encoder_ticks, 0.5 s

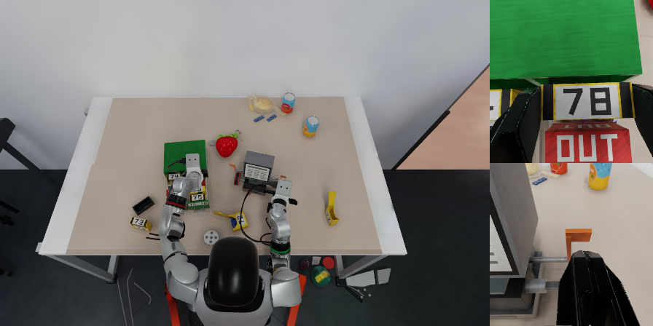R joints -34 -2 -5 -26 15 68 -26, 392 -156 123, 93 -18 -33, -20 -98 0, 0. L joints -70 37 -24 36 -79 60 41, 444 185 80, 64 12 -76, 16 -99 -2, 62. Camera -108 -15 1107, 51 1 -86, 5 -100 2
1656,2029,1988,1752,2216,2819,1749,0,1253,2466,1778,2454,1153,2729,2520,62

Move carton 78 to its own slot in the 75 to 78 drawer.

1656,2029,1988,1752,2216,2819,1749,0,1269,2458,1762,2464,1176,2699,2490,73
